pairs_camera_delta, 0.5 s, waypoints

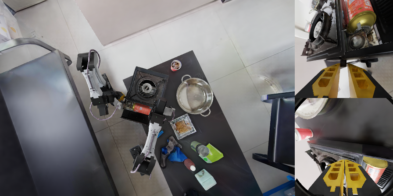R 84 42 1104, 13 -31 94, -24 91 33, 0. L -177 -8 1150, 71 -13 69, -32 81 49, 15. Camera 1217, 1 -10 -99

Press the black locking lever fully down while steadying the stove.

R: position x=-7 y=+6 z=+28 rotation rx=-1.2 ry=-1.5 rz=-0.4 | L: grip=-4
